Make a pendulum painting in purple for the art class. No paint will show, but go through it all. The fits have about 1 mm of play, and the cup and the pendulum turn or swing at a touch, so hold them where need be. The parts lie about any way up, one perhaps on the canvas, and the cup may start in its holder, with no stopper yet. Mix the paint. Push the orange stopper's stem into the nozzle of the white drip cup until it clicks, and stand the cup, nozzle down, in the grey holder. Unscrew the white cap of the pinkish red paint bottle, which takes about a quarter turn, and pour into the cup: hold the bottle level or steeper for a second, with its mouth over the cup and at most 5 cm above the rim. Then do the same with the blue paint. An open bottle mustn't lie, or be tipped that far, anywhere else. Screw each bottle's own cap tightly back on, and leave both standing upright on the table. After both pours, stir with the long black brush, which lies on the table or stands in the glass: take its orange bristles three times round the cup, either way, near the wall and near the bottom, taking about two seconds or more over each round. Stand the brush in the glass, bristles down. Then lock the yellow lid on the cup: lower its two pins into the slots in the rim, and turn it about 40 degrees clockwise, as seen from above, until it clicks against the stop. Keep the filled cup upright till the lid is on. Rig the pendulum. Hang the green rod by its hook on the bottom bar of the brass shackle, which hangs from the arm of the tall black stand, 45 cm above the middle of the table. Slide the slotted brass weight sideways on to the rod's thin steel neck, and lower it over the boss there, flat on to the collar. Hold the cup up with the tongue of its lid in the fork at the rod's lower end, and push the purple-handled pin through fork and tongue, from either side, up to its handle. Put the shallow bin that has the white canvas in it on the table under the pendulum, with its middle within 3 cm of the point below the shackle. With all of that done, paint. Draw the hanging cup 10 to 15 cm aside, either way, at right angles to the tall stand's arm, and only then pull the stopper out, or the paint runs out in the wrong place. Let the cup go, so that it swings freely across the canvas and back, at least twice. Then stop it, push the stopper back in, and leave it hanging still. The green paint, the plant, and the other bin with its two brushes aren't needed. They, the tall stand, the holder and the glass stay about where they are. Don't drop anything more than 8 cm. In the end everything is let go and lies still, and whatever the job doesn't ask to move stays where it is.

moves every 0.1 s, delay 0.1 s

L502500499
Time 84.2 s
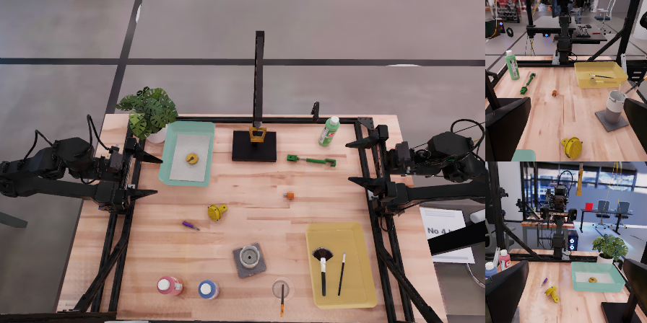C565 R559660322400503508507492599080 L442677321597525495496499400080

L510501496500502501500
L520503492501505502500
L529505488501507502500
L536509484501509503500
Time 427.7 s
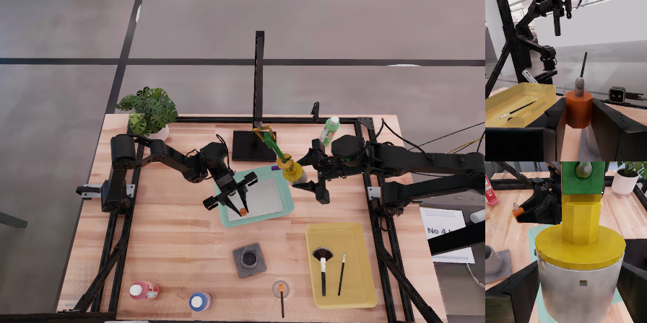C565 R532698329416553505506500600058 L498716311553501415416510447019

L504522584500483507490
L496522588499482508490
L488520586498482508490
L482518575498484506490
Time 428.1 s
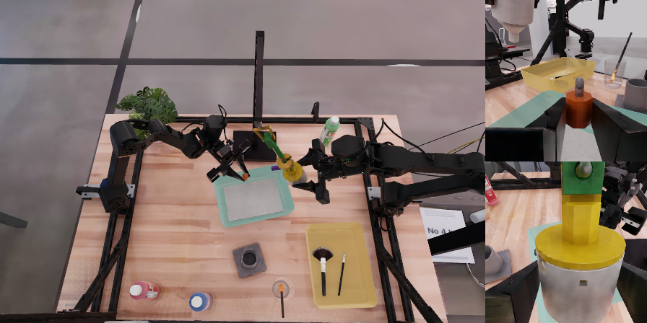C565 R532698329416553505506500600058 L496726349574507433433501426019

L482513558498488504490
L487508534498493502490
L495503514499497501490
L499501502
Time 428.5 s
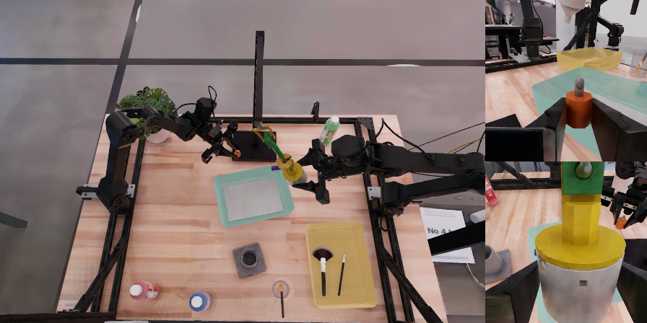C565 R532698329416553505506500600058 L492729362580508440440497420019

hold
hold
hold
R500499500500500499522
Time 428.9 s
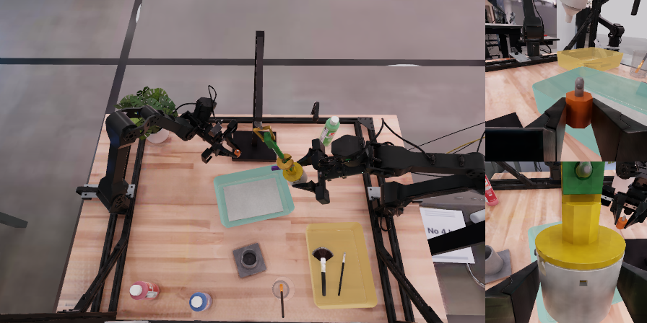C565 R532698329416553505506500600058 L492729361580508440440496420019

R501498500500500499522
R507495499500500500517
R511494499
R513493500
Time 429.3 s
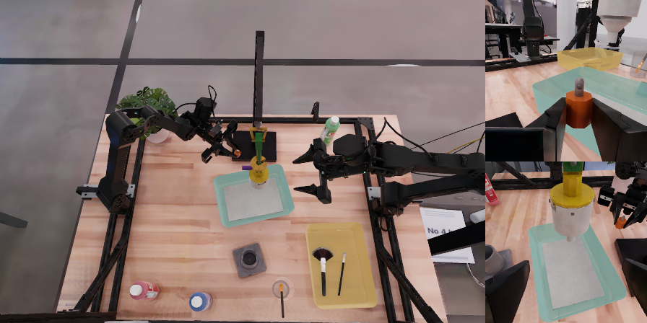C565 R534696329416554505506500600079 L492729361580508440440496420019

R513493500
R509495499
R506497499
R504497500
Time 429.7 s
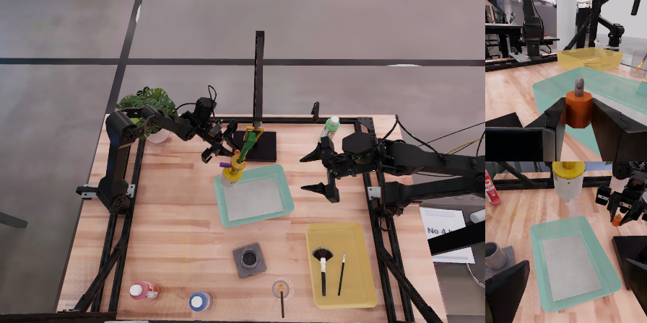C565 R538694329416554505506501600079 L492729361580508440440496420019

R504497500
R504498500
R504497500
R504498499
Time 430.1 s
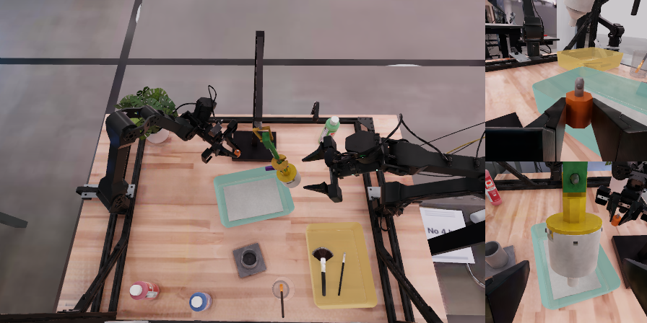C565 R539693329416554505506501600079 L492729361580508440440496420019

R504498499
R504498500
R504498500
R504498500
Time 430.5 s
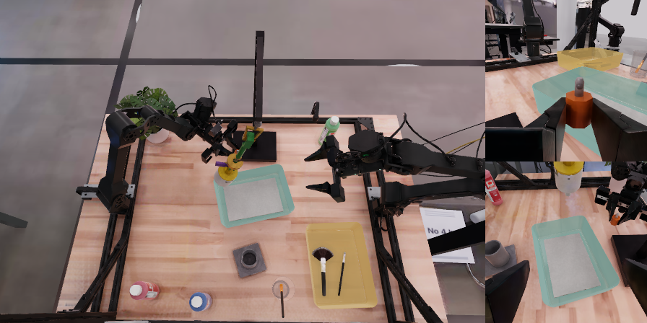C565 R541692328416554505506501600079 L492729361580508440440496420019

R504498500
R504497500
R504497499
R503499499
